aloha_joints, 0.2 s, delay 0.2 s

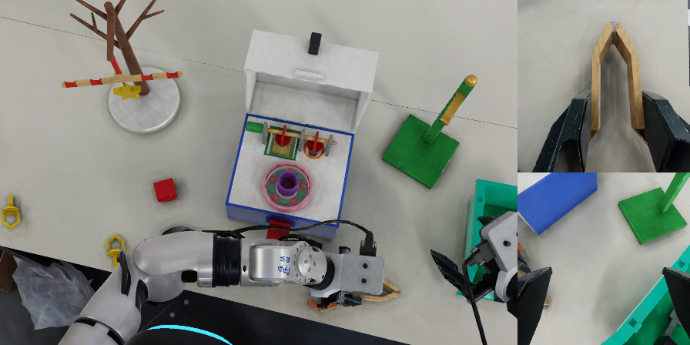R joints -15 -74 -14 15 35 27 70, 287 -294 140, 56 54 -63, 68 -73 -2, 81. L joints -79 1 -74 22 -52 44 -9, 216 -184 22, 1 -67 -74, -100 -3 1, 33. Camera 74 -52 946, 30 6 -95, 18 -98 0
[-1.372, 0.023, -1.285, 0.391, -0.900, 0.773, -0.164, 0.41, -0.266, -1.298, -0.242, 0.268, 0.604, 0.475, 1.220, 0.99]

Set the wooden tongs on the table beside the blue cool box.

[-1.353, -0.005, -1.300, 0.455, -0.871, 0.705, -0.181, 0.38, -0.266, -1.298, -0.242, 0.268, 0.604, 0.475, 1.220, 1.00]
